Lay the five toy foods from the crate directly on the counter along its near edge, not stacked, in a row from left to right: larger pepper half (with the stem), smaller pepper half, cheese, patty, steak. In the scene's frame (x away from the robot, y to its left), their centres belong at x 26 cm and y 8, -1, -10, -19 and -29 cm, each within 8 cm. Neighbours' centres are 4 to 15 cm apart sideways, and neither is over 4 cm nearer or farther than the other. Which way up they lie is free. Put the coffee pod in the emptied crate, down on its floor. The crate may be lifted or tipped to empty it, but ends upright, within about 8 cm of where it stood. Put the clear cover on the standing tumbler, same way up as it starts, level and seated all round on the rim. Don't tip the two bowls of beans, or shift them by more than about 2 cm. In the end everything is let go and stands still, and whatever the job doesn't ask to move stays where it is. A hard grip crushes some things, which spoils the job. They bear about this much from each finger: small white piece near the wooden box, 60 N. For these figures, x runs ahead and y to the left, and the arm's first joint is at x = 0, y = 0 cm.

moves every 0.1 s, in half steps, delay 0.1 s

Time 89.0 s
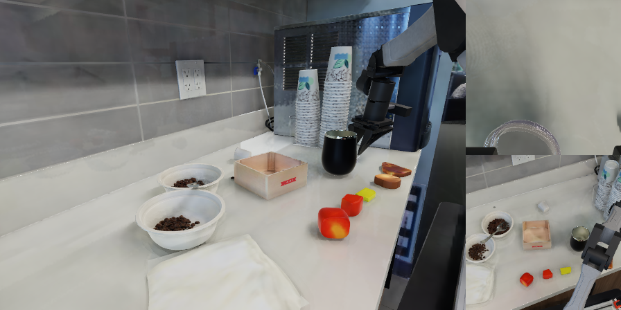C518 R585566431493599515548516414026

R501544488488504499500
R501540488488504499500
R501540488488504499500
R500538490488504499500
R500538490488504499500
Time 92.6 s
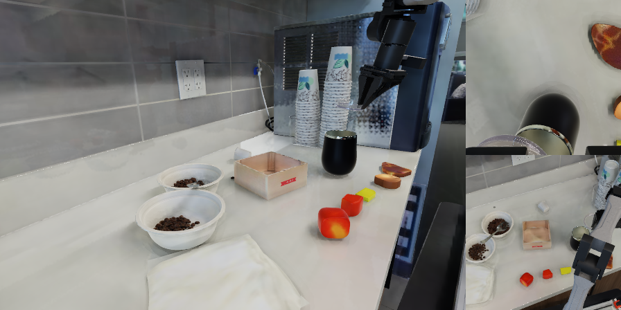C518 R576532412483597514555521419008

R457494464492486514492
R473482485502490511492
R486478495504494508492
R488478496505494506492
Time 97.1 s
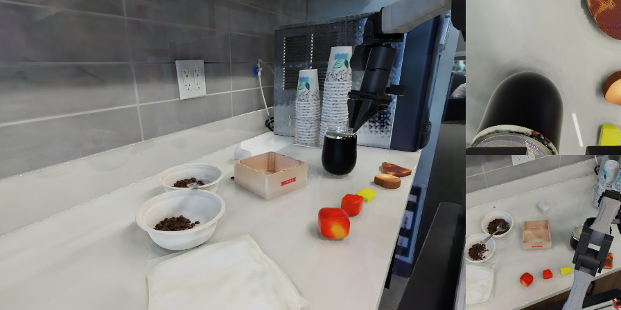C518 R570544407480598495561508421008

R519502511500500500493
R518502506
R516506502
R512508501
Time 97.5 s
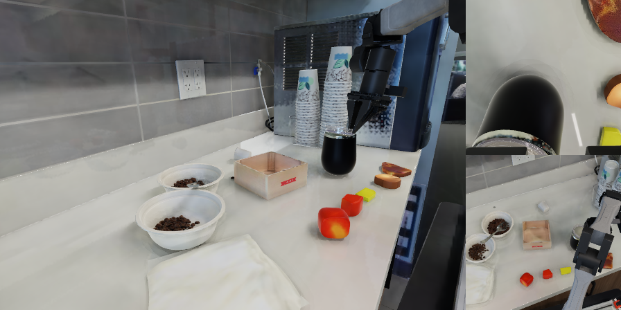C518 R570544408480598494561508421008

R507510500
R507512500
R507512500
R507512500
R506512499
R506512499
R507512498
R505510496
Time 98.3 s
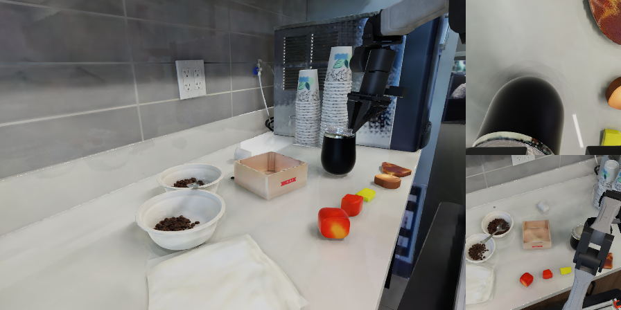C518 R570545409480598495561508421008

R507506498
R504504498
R502504497
R501504498
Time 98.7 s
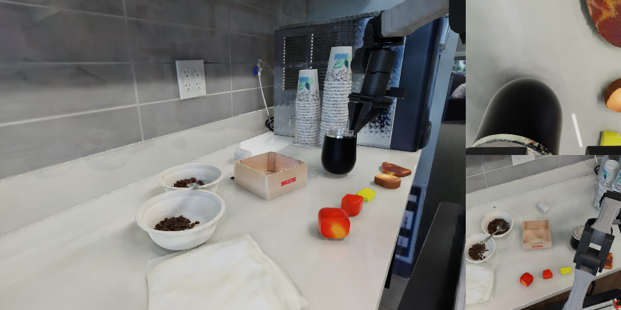C518 R571546409480598494561508421008

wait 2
R500502500499500502514
R500502500499500502513
R500502500499500502512
hold
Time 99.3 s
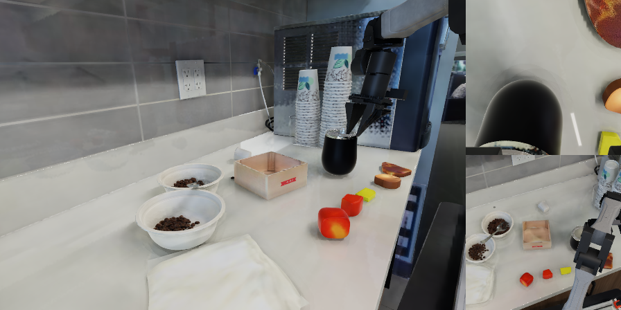C518 R571547408480598493561507421022

R499492502
R499490502
R497490500
R499478502507500500500
R499468502512500501500
R499454502515500503500
R502440501519500504500
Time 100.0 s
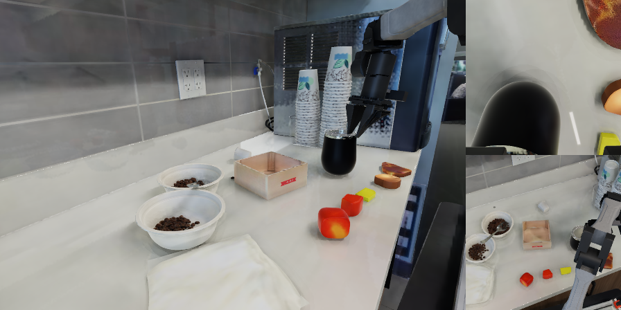C518 R572547408480598493561507421020

R501420498525500506500
R501408496530500507500
R499406492528500509500
R497412490527500507500
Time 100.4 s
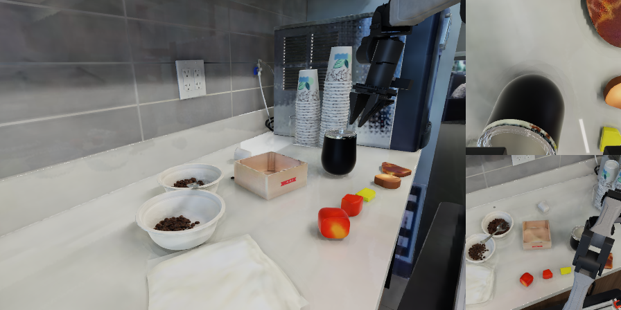C518 R572538408478598502560515422020

R499438492517500507500
R498458493511500508500
R496472495508498506500
R496474495506498505500
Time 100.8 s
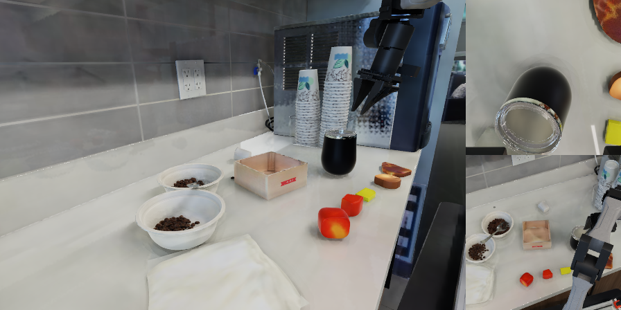C518 R573532408476597509560522423020

R495476494506498502500
R496476495506500502500
R496476495506500502500
R496480495
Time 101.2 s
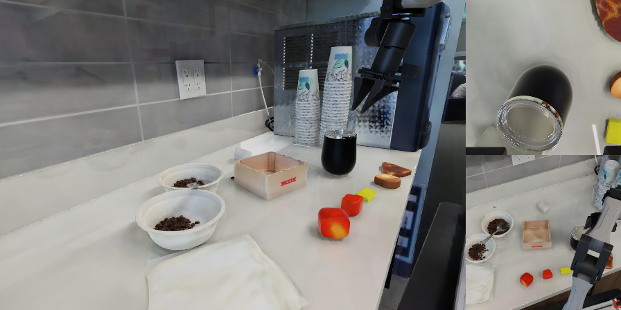C518 R573531408475596510560524423020

R498488496
hold
hold
hold
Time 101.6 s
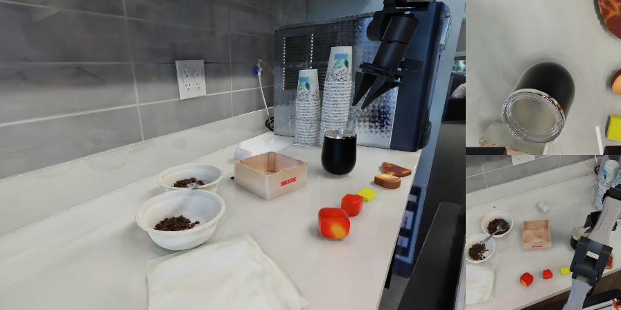C518 R572529407474596512560526424020

hold
R498488499504500501500
R500474497509500502500
R500460493514500501505
R501448488516498502505
R479474492516494495510
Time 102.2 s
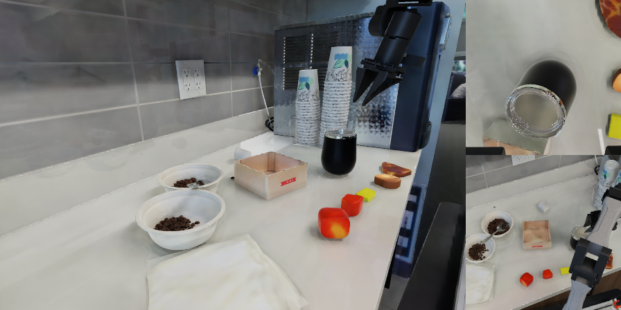C518 R572525406474595516560529425023

R457506498516488489507
R422548512518482479511
R398580517519482471507
R385590527526484465511
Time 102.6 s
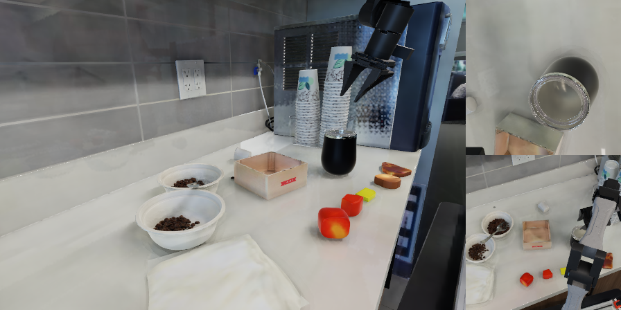C518 R563525407475593526567536435036

R386590537531488461507
R383590548536492457511
R382598555536494454507
R383600558537496453511
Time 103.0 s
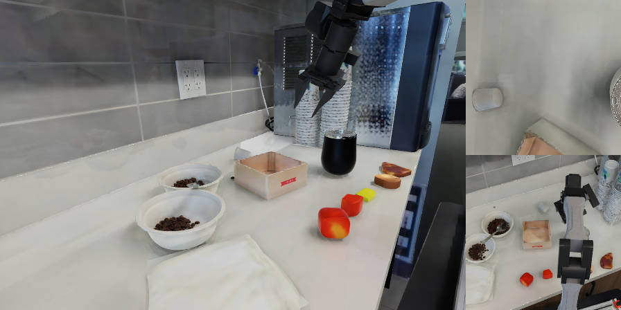C518 R538533413482588544580539455049

R379588567544496453507
R374562573552498456510
R371548571554498458506
R386544560552498456507
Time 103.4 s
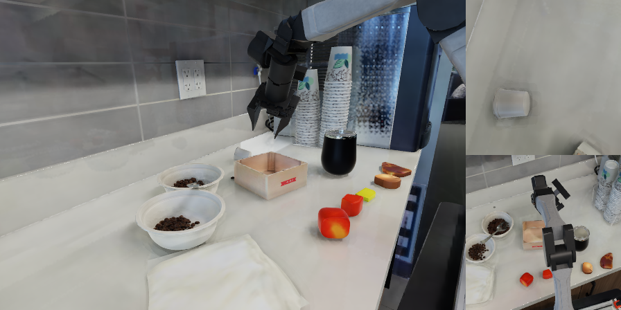C518 R513546420494579561590531469062

R402548549549498454500
R443546530540500452500
R473542517532502454500
R497528515521504465500
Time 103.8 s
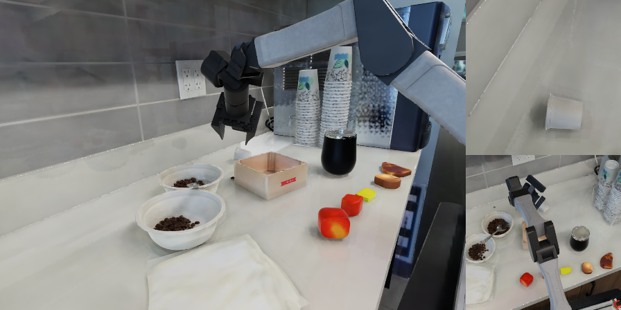C518 R496552424504564577596519480065

R505516516514506478500
R508514513508504486500
R504518511506504489500
R502524507504502491500
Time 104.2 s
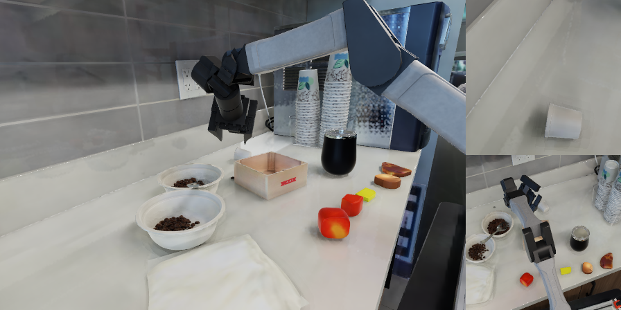C518 R495552425510559580597512480065

R501524506503502492500
R500526503502502494500
R497522500
R496510499
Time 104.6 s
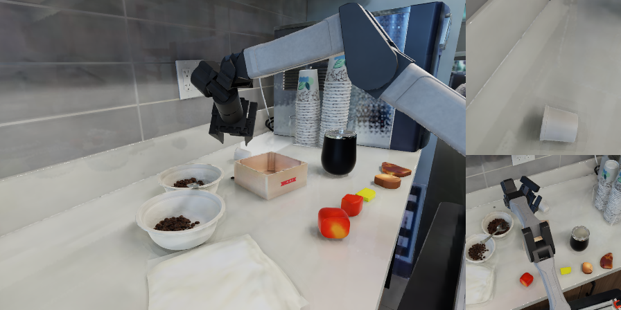C518 R496555426513557581597508479065

R494498498
R494490498
R497492498
R498494499
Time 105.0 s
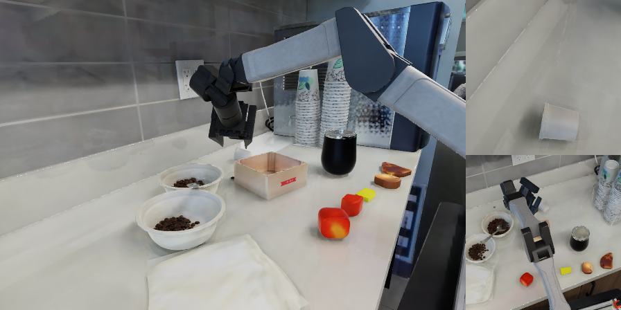C518 R496556426513557581597508479065

R500494500
R500494500
R500494500
R500494500
R500494500
R500494500
R509498519
R514504538
R524512562497498500500
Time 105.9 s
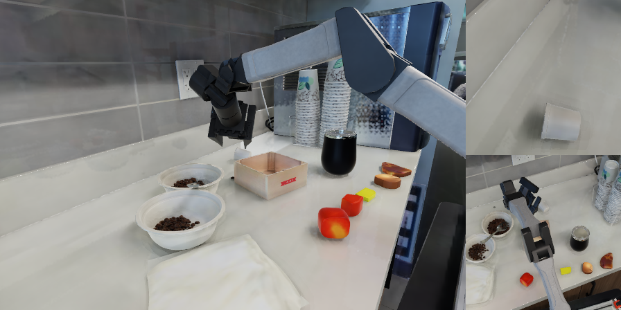C518 R495556427513556582597508479065

R531522583
R539538598494498498500
R543558596491498496500
R531586563488494493500
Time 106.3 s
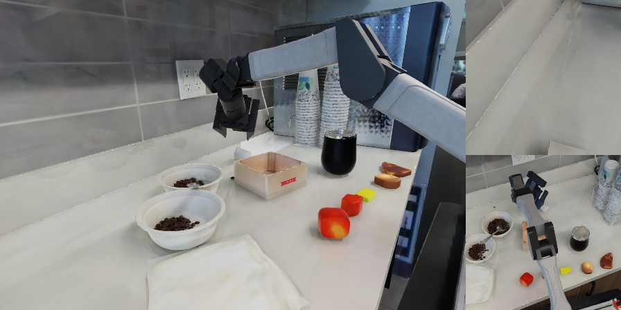C518 R499553439512555583597512479065

R519602531484492491500
R510598507484494491500
R505592496484494491500
R504572495488496493500
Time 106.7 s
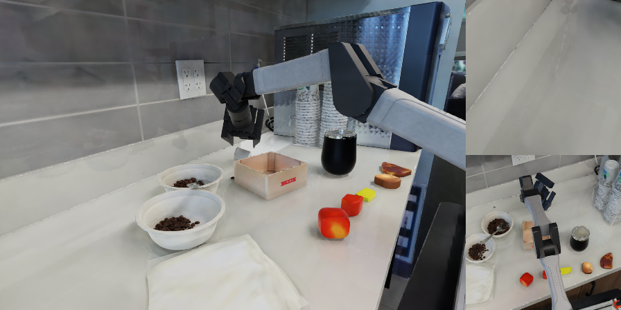C518 R503563446513558581597508478065

R504556498491498496500
R503544500492498497500
R503540500494498498500
R503536500494498498500
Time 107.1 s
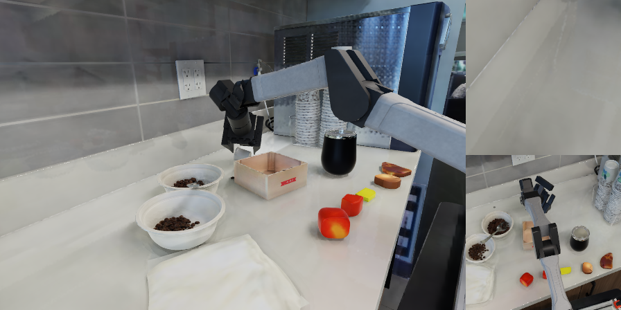C518 R503567445513559579598506479065

R504536498494498498500
R507536498492498497500
R508538496492498497500
R506536495491498496500
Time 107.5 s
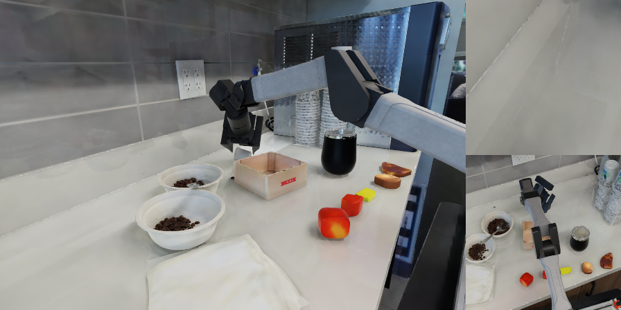C518 R502567446512559580598508479065

R506534495494498495500
R505526496495500496500
R501506498
R500496500
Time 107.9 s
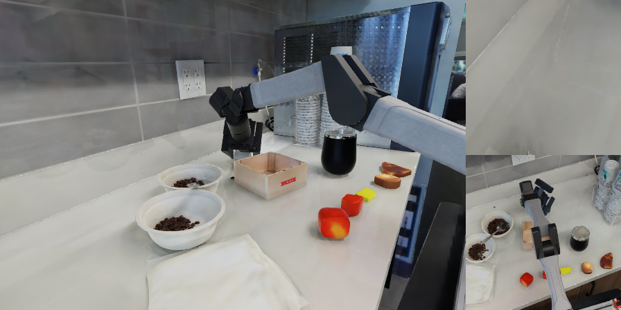C518 R503572445513561578598505480065

R500494503
R500494503
R499494502
R499492502
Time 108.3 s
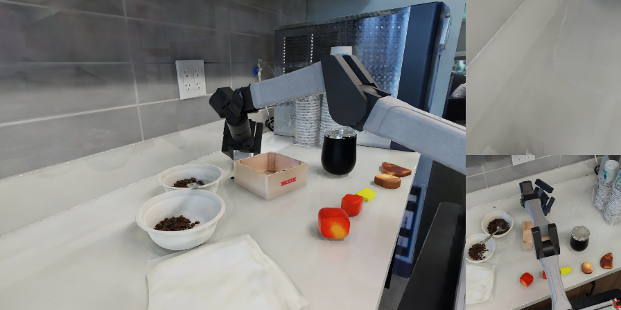C518 R503572444513562578598504480065

R498492503
R498492503
R498492503
R500496503
hold
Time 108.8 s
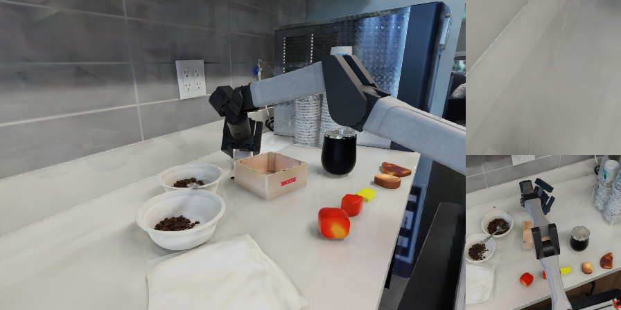C518 R502571445512561578598505480065

hold
hold
R501502498500500500473
R501502498500500500473
R501502498500500500485
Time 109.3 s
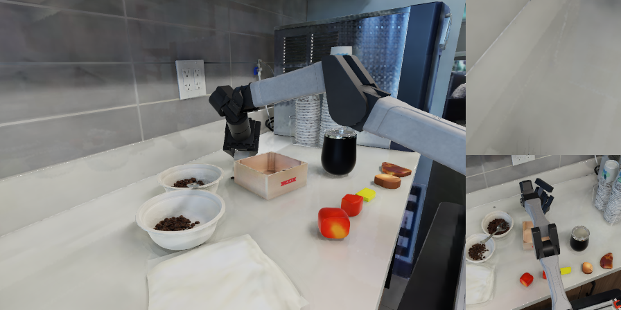C518 R502571445512561578598505480050

R501502498498500499493
R501504498498500499492
R501502498500500500492
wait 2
R502502497
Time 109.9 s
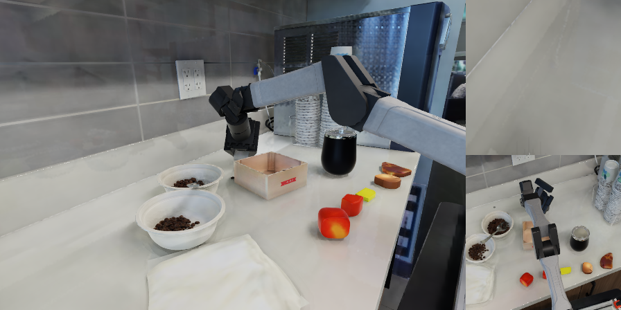C518 R502571445512561578598506480046

R502502497
R502502497
R502502497
R502502497
R502502497
hold
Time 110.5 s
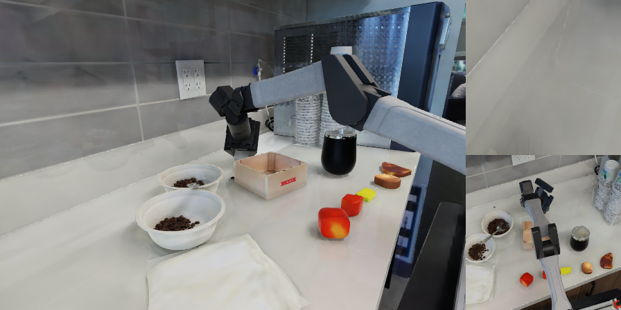C518 R502571445512561578598506480046

hold
hold
hold
R497486500
R496472502503500502490
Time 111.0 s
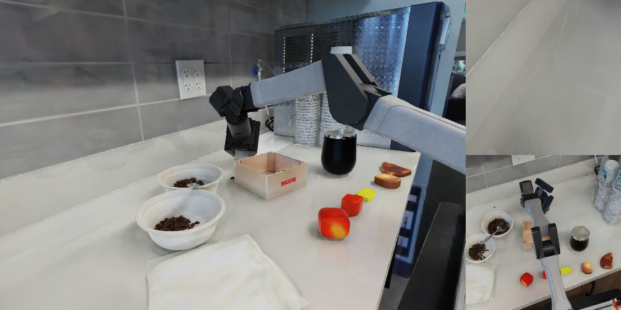C518 R503571445513561578598505480046

R490430510510500510490
R485392517518500516504
R486312512525496523500
R486234509533494532500
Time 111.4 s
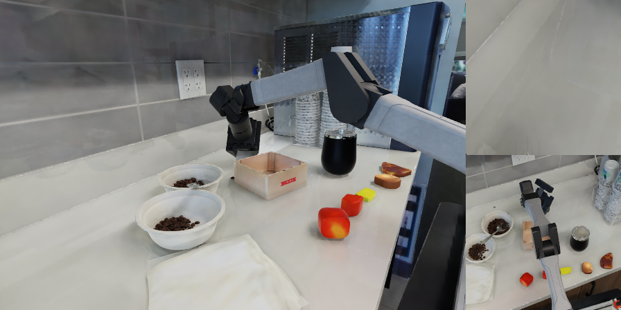C518 R504570443514563577598503480045

R493232480523476527500
R508272446505460514500
R519358407482440497500
R523434385466426485500
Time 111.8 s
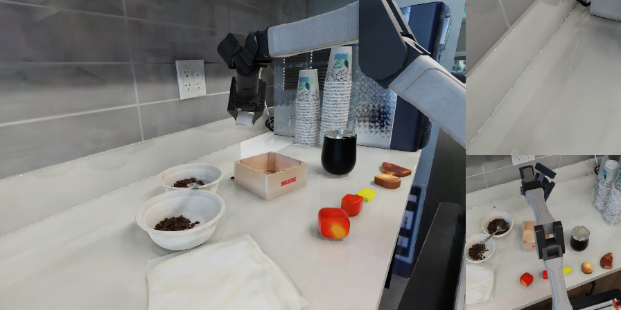C518 R505538437499560580599512492045

R525500375455420480500
R524524373453418483500
R523562378446422485500
R522590379441424489500
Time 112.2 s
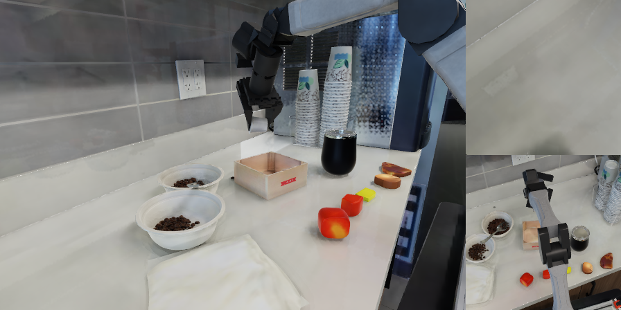C518 R513544415484583554596501527045

R511590414450442493500
R502584444462458494500
R490566480478474499500
R494568491484484495500
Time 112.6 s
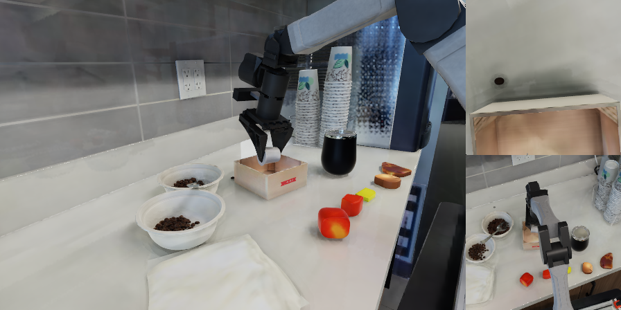C518 R517559400481595523586505551045

R497552500491492496500
R497536508495496496500
R497522510
R498516513501498498500
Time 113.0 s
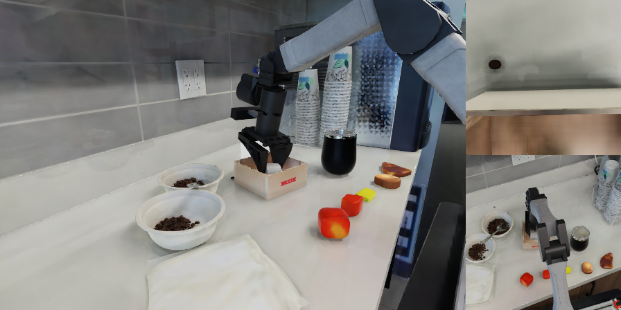C518 R517568397484598515584506554045

R497510515
R495508516
R493506517
R493504517
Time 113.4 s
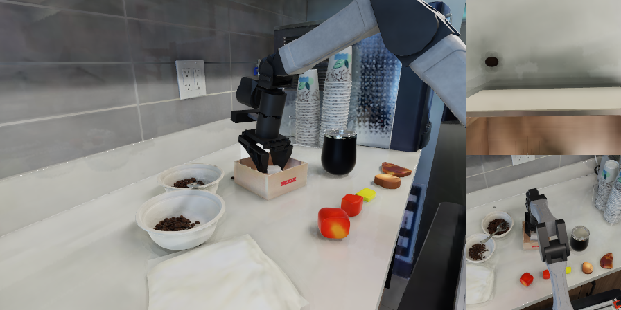C518 R518569397485598514584506554045

R493504517
R493500517
R491496518
R494496515
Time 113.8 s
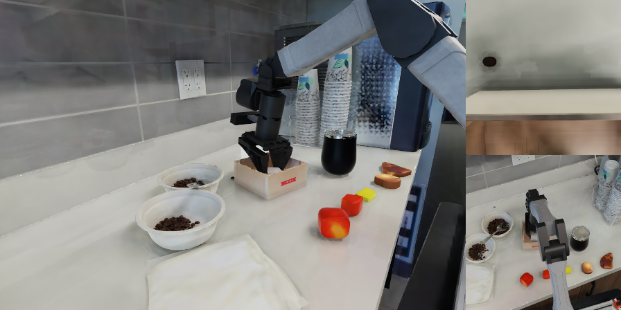C518 R518570397485598513584505555045

R496496512
R497496508
R497496508
R496496505
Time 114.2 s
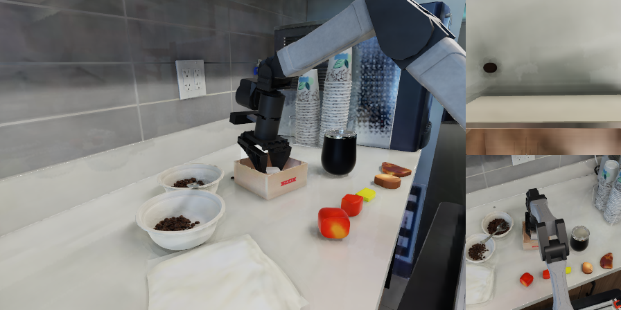C518 R517570398484598514583506555045

R498496503
R499496502
hold
hold
R500498500500500500516
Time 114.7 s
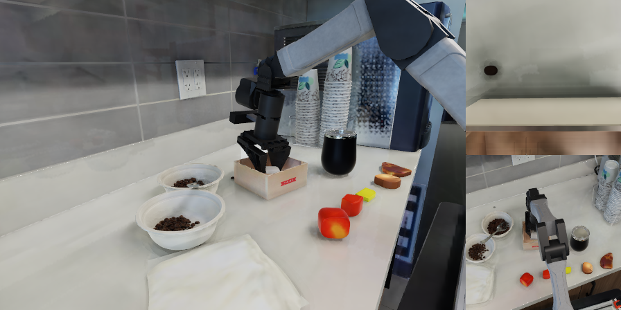C518 R517570399484598514583506555045

R500498500500500500516
R500498500500500500511
hold
hold
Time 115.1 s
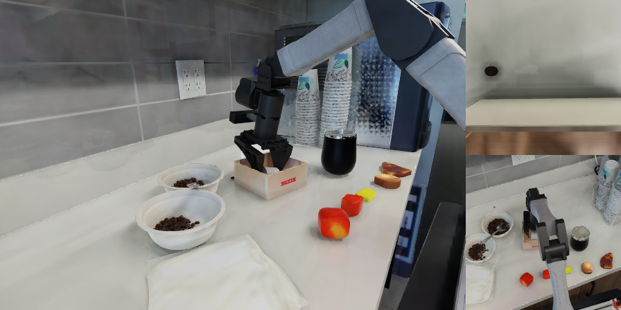C518 R517570399484598514583506555061

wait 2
R499484502503500502500
R496468505506500505500
R490446510510500510500
R483422517517500515500
R481376516522500521500
R483334513525500526500
R494330495522500521500
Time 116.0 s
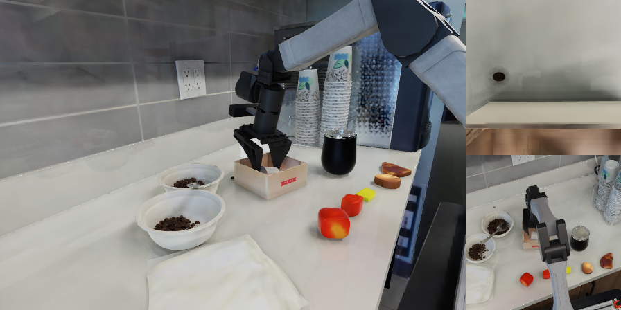C518 R515564400480596518583507555061

R504350478515498516500
R515410466504498505513
R518464461495500496513
R511488471495500496506
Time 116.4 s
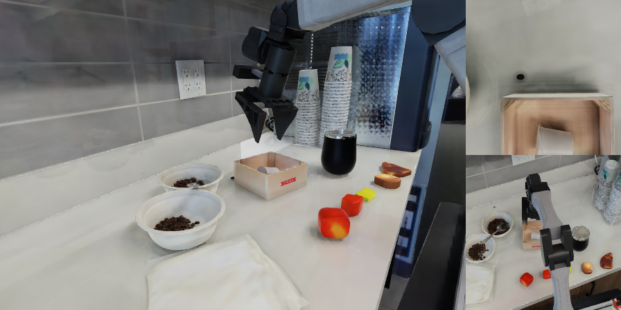C518 R517545398475594524583508556071

R504488481
R502488484
R503488482
R503488485
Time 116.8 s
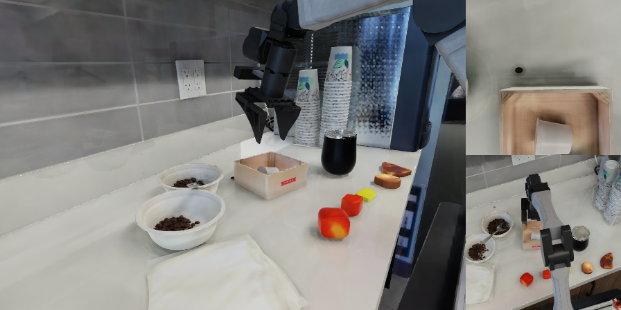C518 R518545398476594523583508555074

R505488484
R503488485
R502488487
R500492490
R499498492
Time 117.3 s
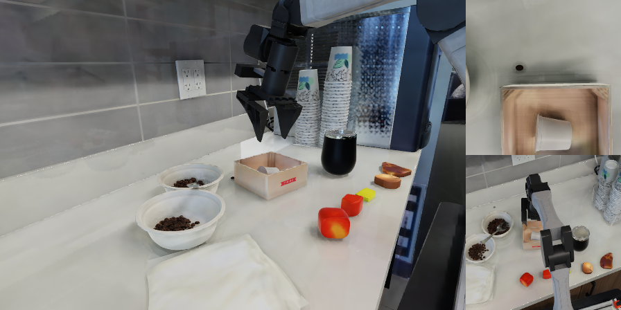C518 R518543397476594523583508555074

R499502494
R501504498
hold
hold
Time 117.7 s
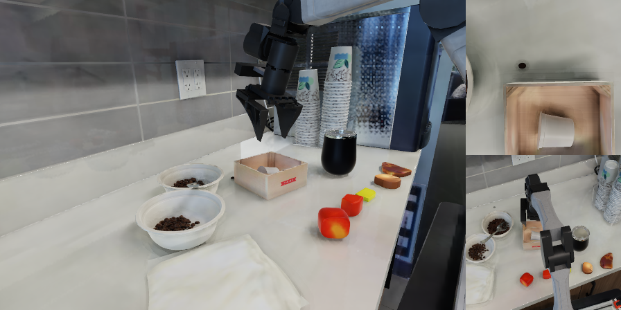C518 R518543396476594523583508555074

hold
hold
hold
hold
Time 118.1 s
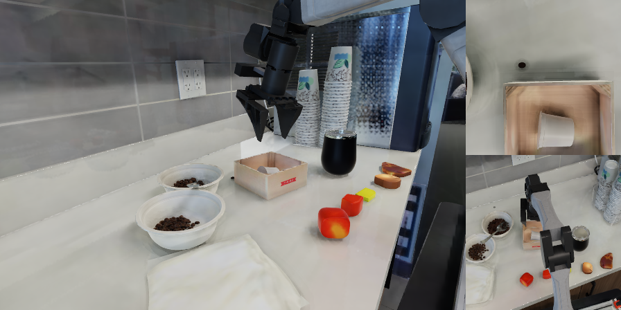C518 R518543396476594522583508555074

hold
hold
hold
hold
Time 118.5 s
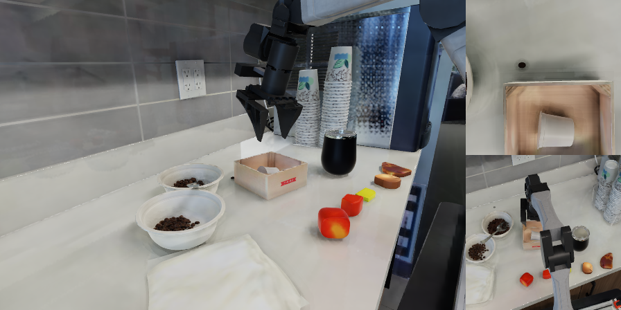C518 R518543396476594522583508555074

hold
hold
hold
hold
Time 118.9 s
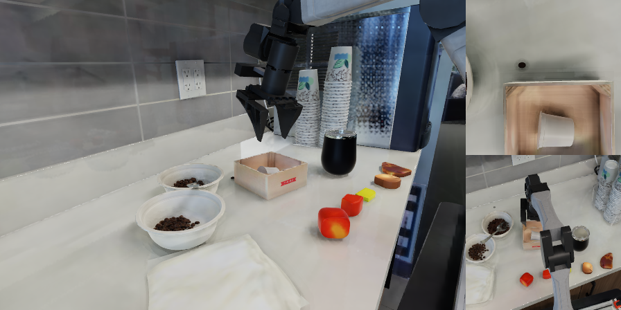C518 R518543396476594522583508555074

done
